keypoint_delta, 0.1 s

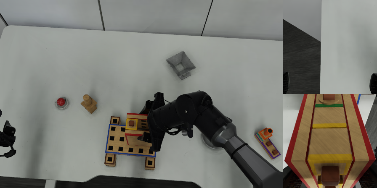R 6 747 229, -49 87 6, -8 2 -100, 63. L -398 674 222, -31 67 67, 86 50 -11, 99. Camera 943, 0 92 40, 100 0 0

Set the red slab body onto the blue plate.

R498503498496502452502497535 L500500500504502499496498501
